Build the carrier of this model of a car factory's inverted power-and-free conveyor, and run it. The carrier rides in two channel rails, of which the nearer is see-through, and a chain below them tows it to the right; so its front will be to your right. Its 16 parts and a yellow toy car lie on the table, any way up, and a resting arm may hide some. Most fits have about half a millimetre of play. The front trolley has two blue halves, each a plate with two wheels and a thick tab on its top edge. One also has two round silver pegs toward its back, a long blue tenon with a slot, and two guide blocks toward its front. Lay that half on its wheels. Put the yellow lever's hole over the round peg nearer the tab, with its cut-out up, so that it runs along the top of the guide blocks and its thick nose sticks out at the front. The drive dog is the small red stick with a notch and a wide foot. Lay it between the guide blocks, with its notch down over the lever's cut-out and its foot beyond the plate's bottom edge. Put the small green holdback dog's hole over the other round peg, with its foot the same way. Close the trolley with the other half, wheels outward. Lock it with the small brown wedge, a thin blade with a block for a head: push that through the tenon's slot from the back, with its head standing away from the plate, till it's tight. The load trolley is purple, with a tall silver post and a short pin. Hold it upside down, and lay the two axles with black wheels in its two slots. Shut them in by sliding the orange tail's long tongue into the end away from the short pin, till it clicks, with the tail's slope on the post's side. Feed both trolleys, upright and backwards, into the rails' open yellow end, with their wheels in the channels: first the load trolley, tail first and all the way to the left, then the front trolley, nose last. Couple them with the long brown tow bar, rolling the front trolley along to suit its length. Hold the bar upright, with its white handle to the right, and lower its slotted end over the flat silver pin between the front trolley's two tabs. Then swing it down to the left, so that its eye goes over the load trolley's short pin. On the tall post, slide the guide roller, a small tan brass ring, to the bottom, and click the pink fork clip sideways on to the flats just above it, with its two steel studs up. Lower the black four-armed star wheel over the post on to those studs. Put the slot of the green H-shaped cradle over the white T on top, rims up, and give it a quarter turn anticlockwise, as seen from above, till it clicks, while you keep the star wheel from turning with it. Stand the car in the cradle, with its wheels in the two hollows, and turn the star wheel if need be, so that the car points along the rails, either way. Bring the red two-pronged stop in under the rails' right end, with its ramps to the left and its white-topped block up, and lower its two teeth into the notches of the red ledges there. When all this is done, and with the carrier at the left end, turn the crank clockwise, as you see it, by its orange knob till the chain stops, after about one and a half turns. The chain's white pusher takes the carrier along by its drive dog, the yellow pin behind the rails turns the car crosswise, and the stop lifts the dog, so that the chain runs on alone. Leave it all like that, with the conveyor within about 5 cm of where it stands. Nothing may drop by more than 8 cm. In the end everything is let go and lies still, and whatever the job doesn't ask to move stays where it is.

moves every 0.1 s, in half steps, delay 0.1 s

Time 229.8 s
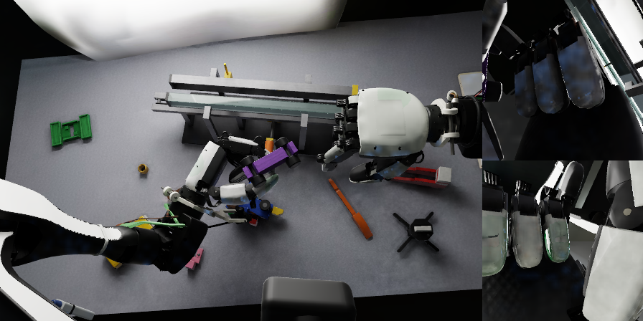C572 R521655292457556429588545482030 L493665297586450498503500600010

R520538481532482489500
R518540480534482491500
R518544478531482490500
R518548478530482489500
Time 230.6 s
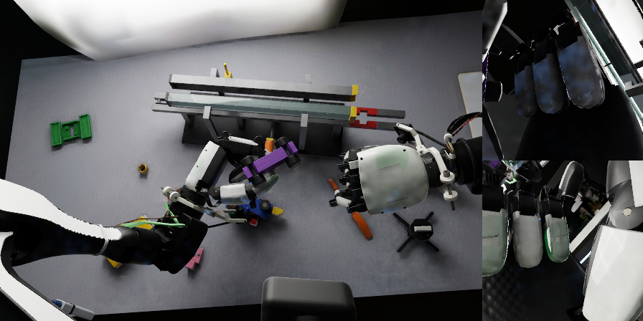C572 R528675287483591462592528527030 L493665297586450498503500600010

R517568476528484487500
R520570474528484487500
R520570474527484489500
R517566473521486491500
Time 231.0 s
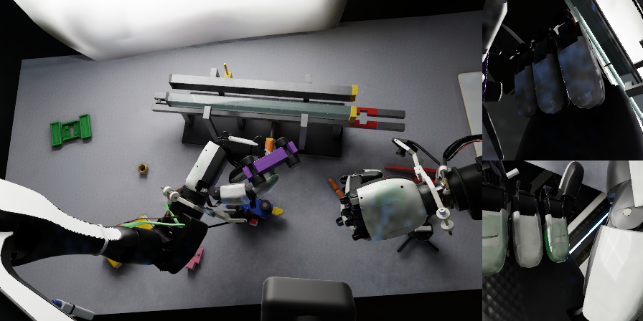C572 R531685285492598482590515540030 L493665297586450498503500600010

R512552477514490491500
R509544482509494492500
R507536489509494495500
R507532489507496496500
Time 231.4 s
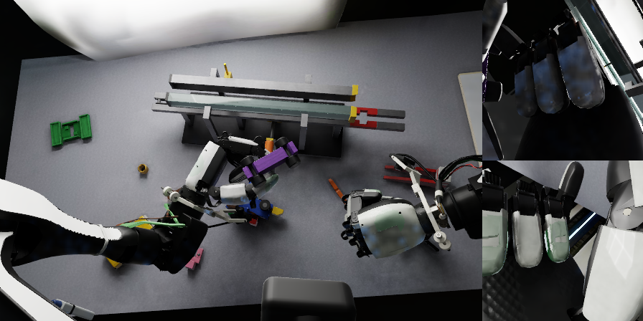C572 R533693282497600493588506547030 L493665297586450498503500600010

R506526492506496498500
R508522494505498496500
R505518496505498496500
R505516496
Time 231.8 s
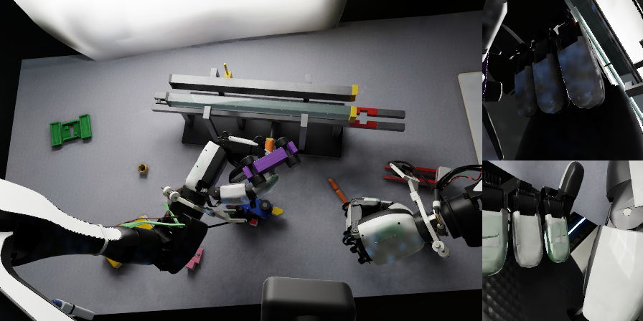C572 R534697282499600497587502549030 L493665297586450498503500600010

R503514497504498499500
R503516497504498499500
R503514497
R503508497
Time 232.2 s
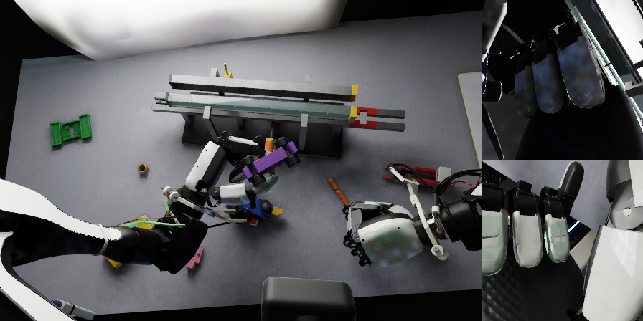C572 R535700281500600500586500551030 L493665297586450498503500600010

hold
hold
hold
R500522500
R500544500
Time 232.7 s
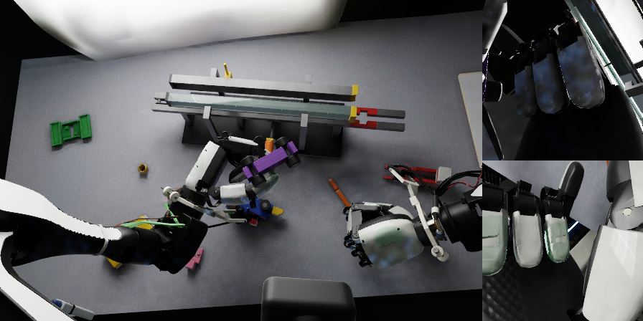C572 R535701281499600501586500550030 L493665297586450498503500600010

R499548496
R498540494
R496526495
R497520497
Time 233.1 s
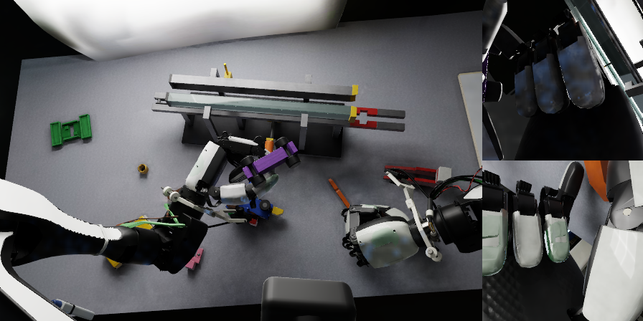C572 R535708281500600500586500551030 L493665297586450498503500600010

R499514498500500500490
R500512497500500500490
R499508498500500500474
R496506495499500498478
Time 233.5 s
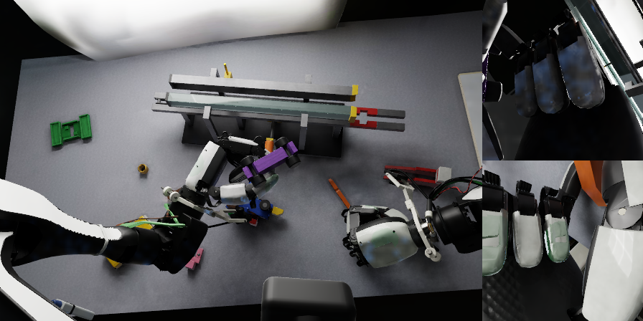C572 R536709282500600502586499550014 L493665297586450498503500600010

R495504494497498500488
R496504495499500498489
R496504495500500500489
R497490497
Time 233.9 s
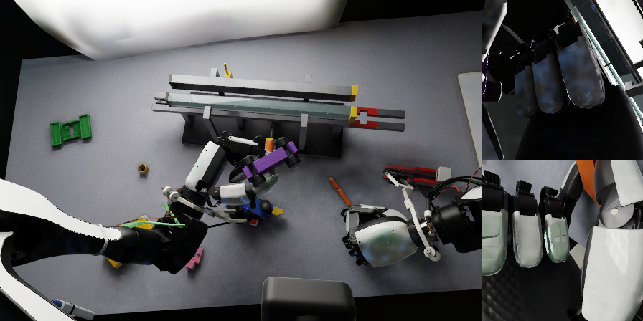C572 R535709282500600502586500550014 L493665297586450498503500600010

R497476497
R497450497498498501490
R500428503
R500444510
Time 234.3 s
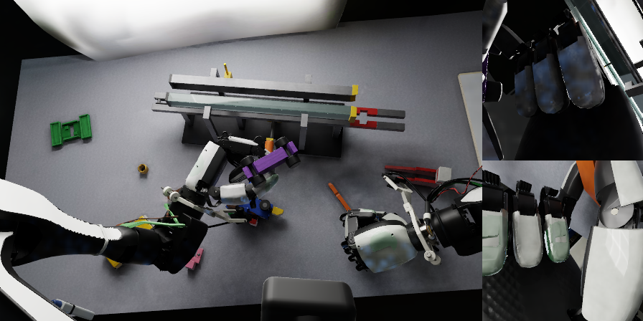C572 R534704279501600498586501551014 L493665297586450498503500600010

R503470510
R504488507
R501492504
R500494503
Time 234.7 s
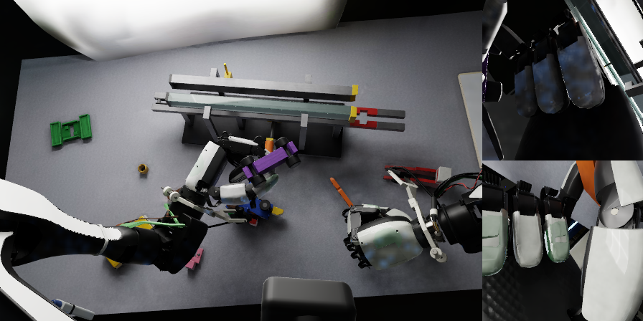C572 R535701280500600499586500551014 L493665297586450498503500600010

R500494503
R501496502
R500496503
hold
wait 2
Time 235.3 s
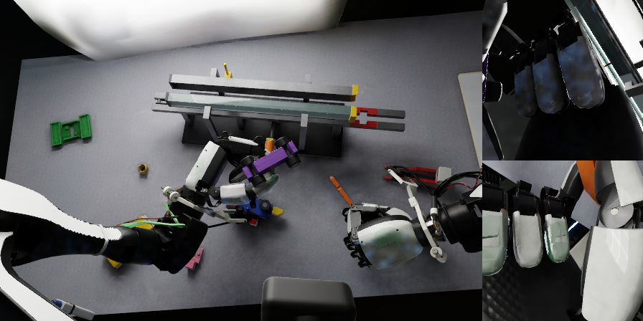C572 R534700281500600500586500551014 L493665297586450498503500600010

hold
R511478501494508502490 L501498494489510499494
R520456502488518502490 L501496492476520496494
R526442507483526504490 L499496493473524496494
R526438510481530505490 L496496495475524497494
R524440511479530506490 L496498493475524497494
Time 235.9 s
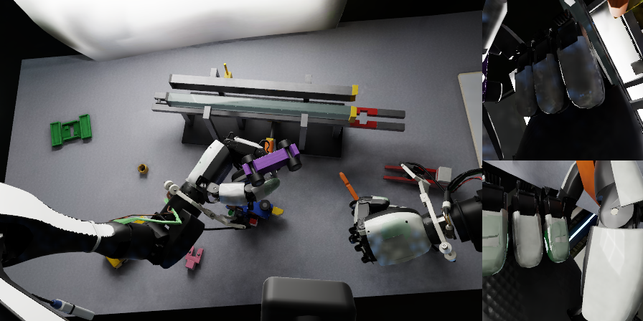C572 R537691281495599487593509536014 L494664294582443494519518596010

R523444509478530508490 L495500494476524499494
R520450509476528509490 L496500495476524499494
R521456506476528509490 L496500495473524499494
R519458510478528511490 L496500495475524497494
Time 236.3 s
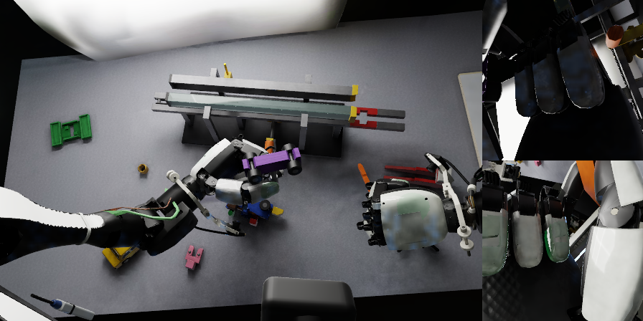C572 R540681282484595472597520514014 L494663292578438492537536586010

R520460512478528511490 L495502494476524499494
R519464510475526510490 L498502494476524499494
R515466509474524513490 L499502493475524497494
R510468510476524515490 L499504498487514500494
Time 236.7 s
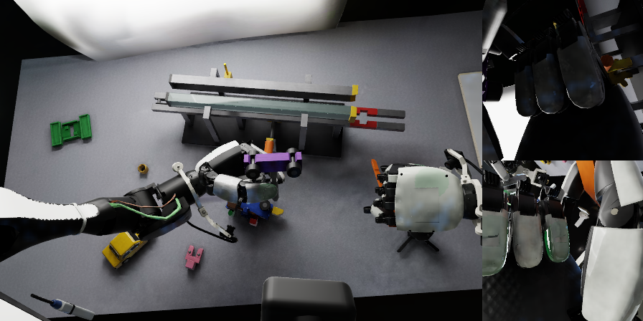C572 R542674283468586459595531491014 L494662290574433492552550569010

R510470510474524513490 L498506501
R509474508474522513490
R510474510476522515490
R509478508474520516490
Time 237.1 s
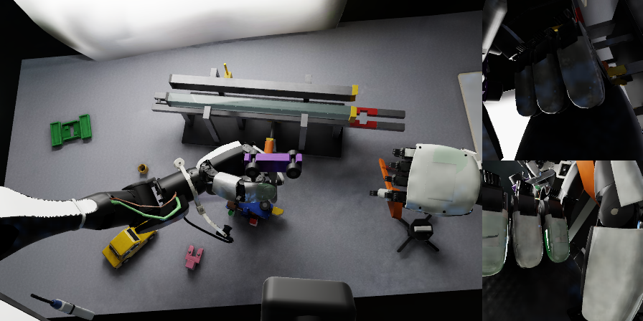C572 R543668285452572451587537469014 L494662290575434491553551568010

R508480506471520516490
R502484506471520516490
R499486506473518517490
R499488506471518518490
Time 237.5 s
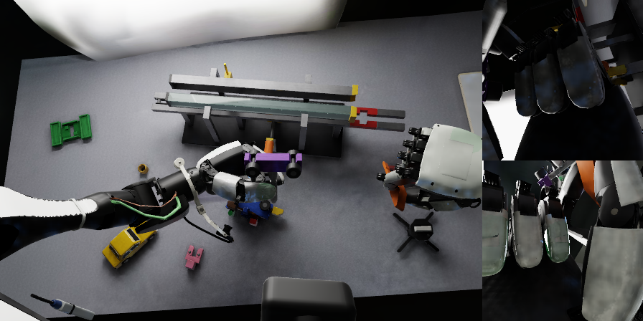C572 R543663286436555446577540450014 L494662290575434491553551568010

R501488507471518518490
R501490504471518518490
R500492503471516518490
R500498500482510510490
